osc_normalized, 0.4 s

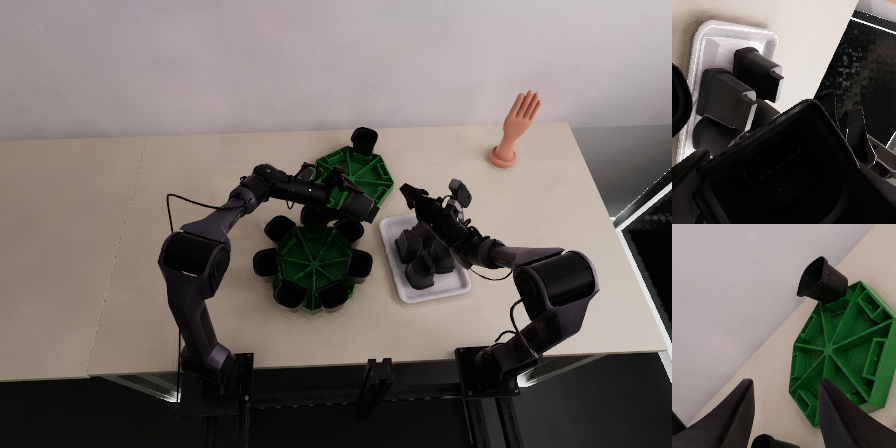R 386 -139 190, 84 47 -26, 3 -52 -85, 37. L 358 8 195, 9 -86 -51, 35 -45 82, 77. Camera -178 41 1010, 50 0 -86, -1 -100 -1

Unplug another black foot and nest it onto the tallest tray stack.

[-0.189, 0.129, 0.058, 0.157, 0.007, 0.190, 0.24, -0.045, 0.029, 0.018, -0.134, 0.211, 0.095, -0.27]
